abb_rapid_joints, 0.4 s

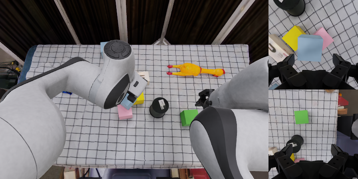R joints -1 -41 1 -154 1 113 45, 330 -251 314, -1 1 -100, -100 2 1, 85. L joints -14 4 -13 -132 1 136 51, 460 15 188, 0 0 -100, -83 56 0, 85. Camera 223 -22 838, 37 -1 -93, 0 -100 1
T_ROB_R: MoveAbsJ [-1.1,-40.6,0.6,-153.6,1.0,112.6,45.3], vmax, fine, tool0;
T_ROB_R: g_MoveTo 84.9;
T_ROB_L: MoveAbsJ [-14.5,3.6,-12.5,-132.1,0.8,135.6,51.2], vmax, fine, tool0;
T_ROB_L: g_MoveTo 84.9;

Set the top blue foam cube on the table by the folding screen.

T_ROB_L: MoveAbsJ [-14.9,7.2,-12.7,-130.5,2.5,137.3,51.9], vmax, fine, tool0;
